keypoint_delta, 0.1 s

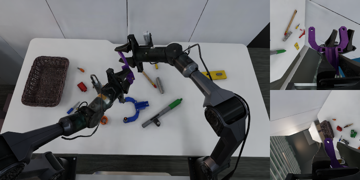R -44 592 426, -89 37 26, 27 89 -36, 46. L -12 603 335, 58 15 80, -26 -90 36, 36. Camera 903, 2 91 41, 100 -3 0

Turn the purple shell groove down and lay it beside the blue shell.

R500495500502502502498494506 L500500500510532487491468513
